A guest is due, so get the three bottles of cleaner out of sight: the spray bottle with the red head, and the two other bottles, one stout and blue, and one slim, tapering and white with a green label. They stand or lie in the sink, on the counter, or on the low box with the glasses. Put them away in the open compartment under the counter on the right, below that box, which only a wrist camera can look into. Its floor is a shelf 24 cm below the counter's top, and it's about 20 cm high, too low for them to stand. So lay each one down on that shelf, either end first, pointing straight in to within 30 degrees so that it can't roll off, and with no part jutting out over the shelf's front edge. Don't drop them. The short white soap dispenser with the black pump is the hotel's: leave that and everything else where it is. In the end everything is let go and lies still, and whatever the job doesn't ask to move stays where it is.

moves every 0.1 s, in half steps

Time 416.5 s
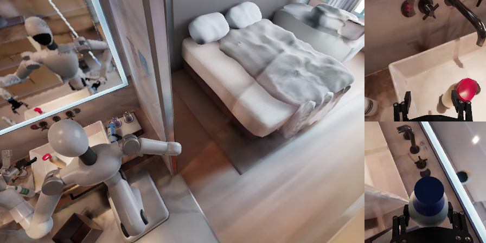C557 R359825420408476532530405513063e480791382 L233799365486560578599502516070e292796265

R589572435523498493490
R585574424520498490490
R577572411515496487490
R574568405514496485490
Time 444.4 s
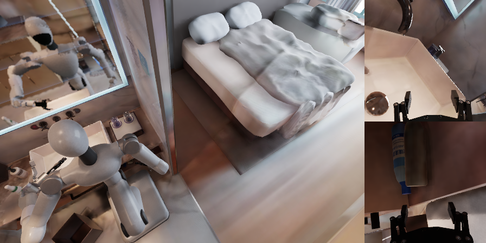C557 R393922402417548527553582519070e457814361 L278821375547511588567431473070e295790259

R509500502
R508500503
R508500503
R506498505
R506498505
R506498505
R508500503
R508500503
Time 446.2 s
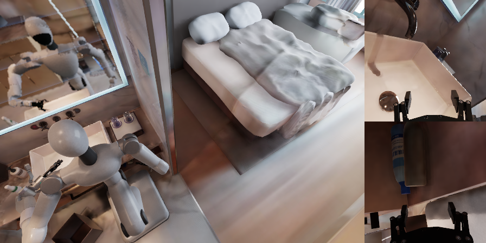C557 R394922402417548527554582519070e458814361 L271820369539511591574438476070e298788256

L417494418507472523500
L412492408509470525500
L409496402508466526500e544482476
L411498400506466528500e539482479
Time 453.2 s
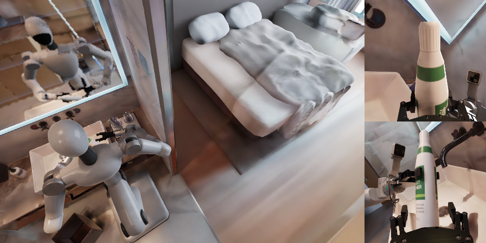C557 R329814415405492470470542586070e460810392 L308807415532493594570435471051e304811275

L502490501e510506503
L500488500
L500490500
L498490499
L498490499
L499490502
L499490502
L500490500
L500490500
L500490500
L500490500
L500490500
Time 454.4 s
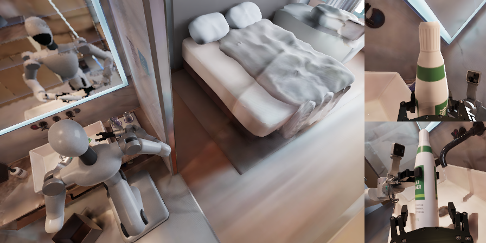C557 R329814415405492470470542586070e459810392 L309806415532493594570435471051e305812276

R488500496498500499500 L500490500
R477502490497500498500 L497494500
R461500482 L497496500
R450500476497500500500
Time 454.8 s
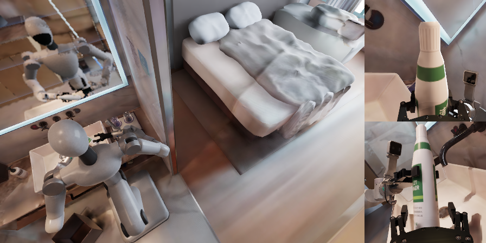C557 R323815413405493471471544585070e456813392 L309806415532493594570435471051e305812276

R449498478
R454500482
R467498487
R479498491
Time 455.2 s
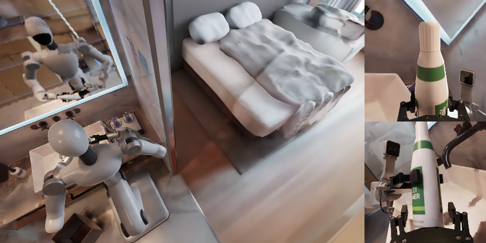C557 R315816410405493471471545585070e450816392 L309806415532492594570435471051e305812276

R490500497500500500460
R496500499500500500460
R500500500500500500460
R500500500500500500460
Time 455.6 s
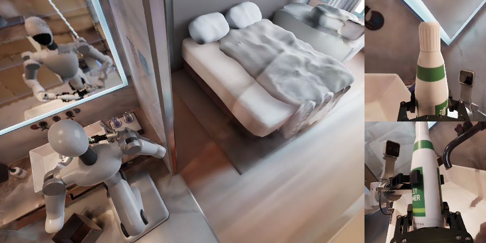C557 R314815409405493471471545585051e449816392 L308806415532492594571435471051e305812276

R500500500500500500460
R500500500500500500460
hold
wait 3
L500500500500500500520
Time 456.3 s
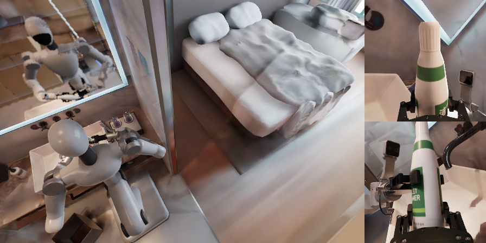C557 R314815409405493471471545585051e449816392 L308805415532492594570435471051e305812276

L500500500500500500520
L500500500500500500518
R500494500 L500504500497500500505
R500494500 L500504500
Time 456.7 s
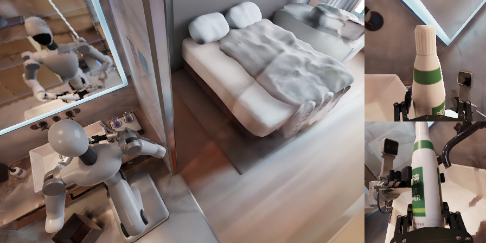C557 R314816409405494471471545585051e449816392 L309805415532492594570435470070e305812276

R500494500
R500494500
R502496501 L487498485
L475492468
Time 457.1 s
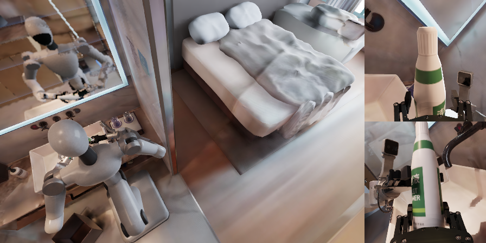C557 R314816409405493471471545584051e450816392 L307804413532492594570435470070e305810274

R517502514 L445486447
R534504524 L423480433
R569498526496500502490 L405484446
R595486518492500504490 L399492464
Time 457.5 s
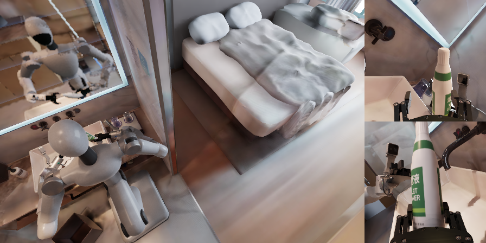C557 R323813413405489470469546583051e455813391 L291800402533492594570435470070e301804267

R609484493486500505490 L415496479
R615486470482500504490 L435496490e483498509
R611504452480498502490 L468498495e494504508
R606516445479498501490e573438435 L487498500
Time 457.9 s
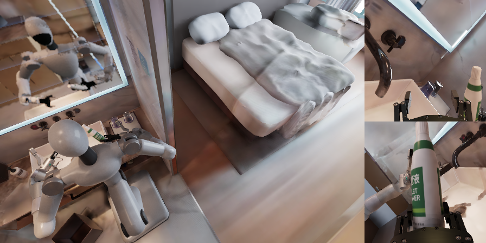C557 R345809408406480471465553578051e471802383 L281798400532492594570435471070e297802268

R599532441477500497490e563436432
R598540439478502496490
R597556434477502490490 L500504500
R594566431479504488490 L500504500
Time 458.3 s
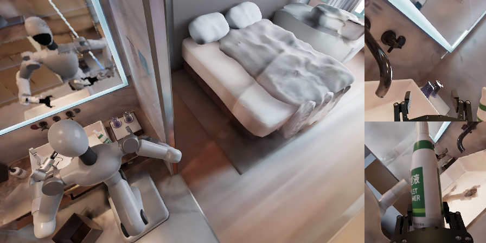C557 R364816396406478476467563570051e482790371 L280798400532492594570435471070e297802268

R592576430478506486490
R592582427478506483490
R590588426480508480490
R586590428482510478490e516454479
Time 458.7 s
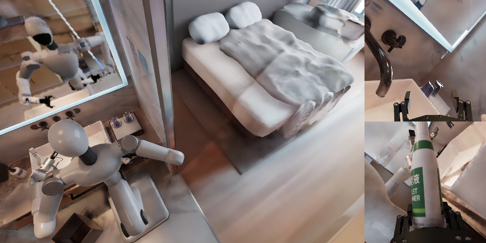C557 R381831383402486483478574563051e486779362 L281799400532492594570435471070e297802269

R585590429482510478490e511464489
R583594425481508475490
R578596429482510474490
R575598429482510474490
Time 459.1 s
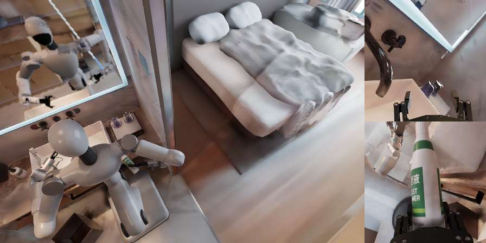C557 R397850370400501492496583556051e486776358 L281799400532492594570435471070e297802269

R569602434482510474490e492510484
R565606439481510472490e490518487
R557614453482512471490
R549620462485514471490
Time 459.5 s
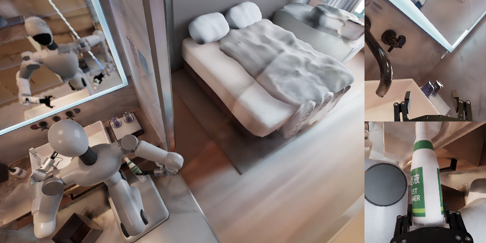C557 R410872360402520499518588545051e484780354 L281799400532492594570435471070e297802269

R533624487485516473490
R520626510485520473490
R497618546489522479490
R482608565491524483490
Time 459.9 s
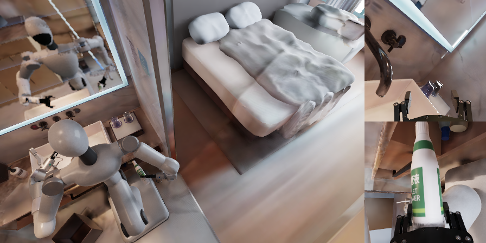C557 R413897365408538511539586532051e477792351 L281799400532493594570435471070e297802269

R472586575495520486490
R470566568497516490490
R478546551498512496490
R483532538498508496490
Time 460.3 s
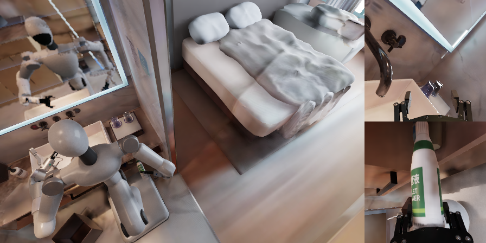C557 R408909377412543520547584526051e470801352 L281799400532493594570435471070e297802269

R491516518
R498506503
R502502497
R504502495
R504502495
R504502495
R501502496
R501500496
R501500496
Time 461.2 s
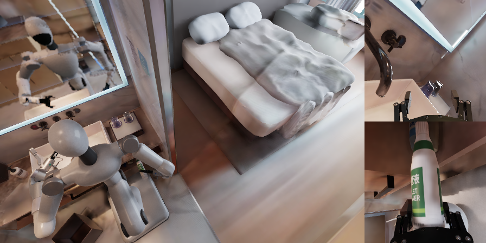C557 R407911379413544521548584525051e469802353 L281799400532493594570435471070e297802269

R504502495
R505502494
R505502494
R504502495
R504502495
R497512510498504499490
R490522525500506497490
R477534556499510494490
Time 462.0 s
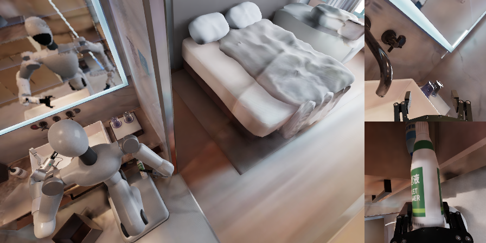C557 R406914383414546524551583523051e467805354 L281799400532493594570435471070e297802269

R469542575499512494490
R458542596502514494490
R452542607503514492490
R446530615508512493490
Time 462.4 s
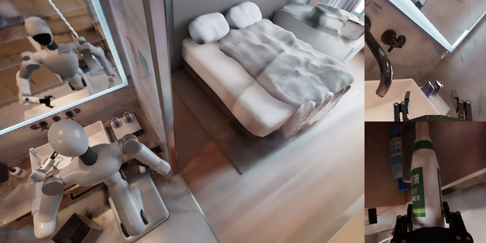C557 R398922402419550532557580519051e460812359 L281799400532493594570435471070e297802269

R443522615508508493490
R442516607508506496490
R443512600508504496490e451532538
R450512578
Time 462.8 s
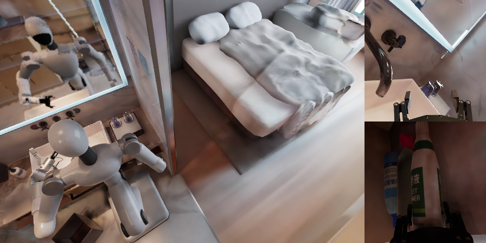C557 R387926422423551538561577521051e451818367 L281799400532493594570435471070e297802269

R457508562
R468512541
R473512532
R480512520
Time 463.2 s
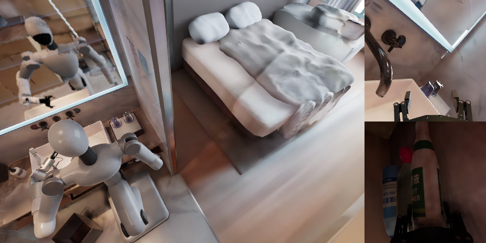C557 R381928431423551539561577520051e445821373 L281799400532493594570435471070e297802269

R483512515
R491508505
R496504499
R502504494
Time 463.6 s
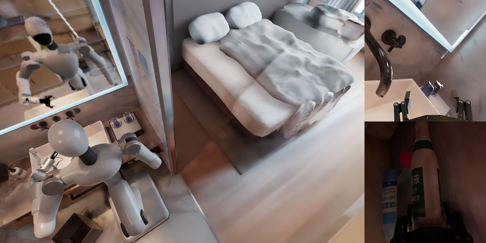C557 R379928433423550539560577521051e442822375 L281799400532493594570435471070e297802269

R502504494
R501504496
R501504496
R502504494
R502504494
R502504494
R502504494
R502504494
R501504496
R501502496
R501502496
R501502496500500500514
R501502496500500500510
R502504497498500499508
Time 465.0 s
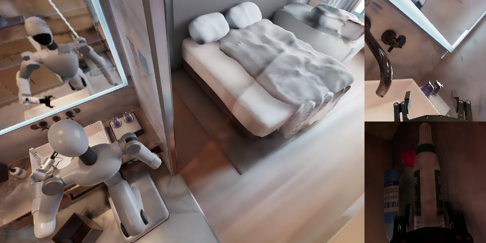C557 R379928433422549539560577522058e442822375 L281799400532493594570435471070e297802269

R505508496
R506508495
R506508495
R516502489
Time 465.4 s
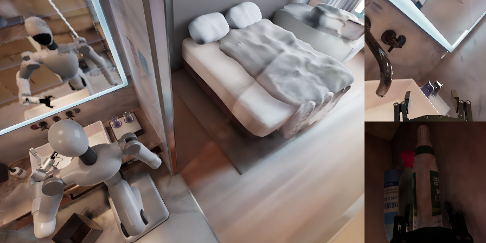C557 R378928433422550539560577521058e443822374 L281799400532493594570435471070e297802269

R525496484
R548490461
R563488445
R583498415494504498512
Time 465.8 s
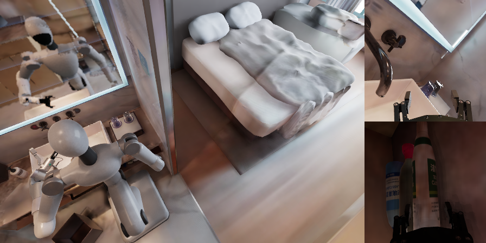C557 R386925425422550539560577521061e450819368 L281799400532493594570435471070e297802269

R593502400491506498512
R591504409492504497508
R584502428
R563492465504498498500
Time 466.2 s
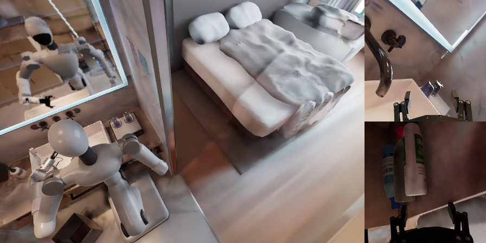C557 R401924410423551539560578518070e457814360 L281799400532493594570435471070e297802269

R547488486507496498500
R527492498504496498500
R514500498
R506502499
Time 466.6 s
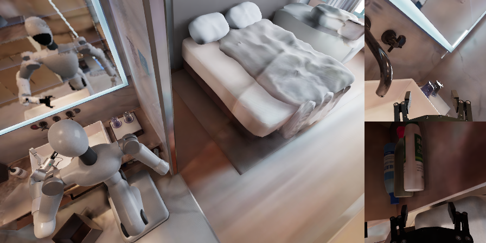C557 R405923409422550539560577521070e459813360 L281799400532493594570435471070e297802269

R506502499
R506502499
R506502499
R506502499
R506502499
R506500499
R503500500
hold
R504502498
R504502498
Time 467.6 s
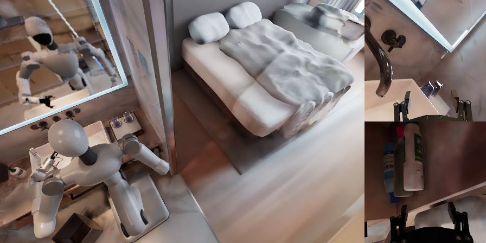C557 R405923409422550538560577521070e459813360 L281799400532493594570435471070e297802269

hold
hold
hold
hold
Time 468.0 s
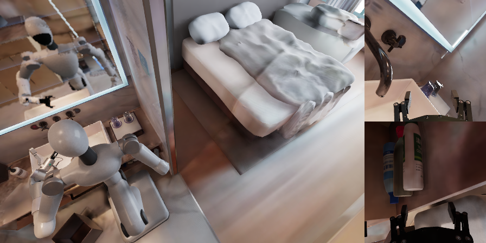C557 R405923409423550538560577521070e459813360 L281799400532493594570435471070e297802269

hold
hold
hold
hold
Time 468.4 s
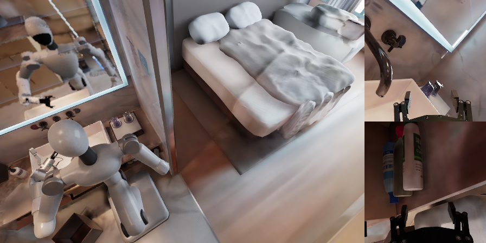C557 R405923409423550538560577521070e459813360 L281799400532493594570435471070e297802269

done
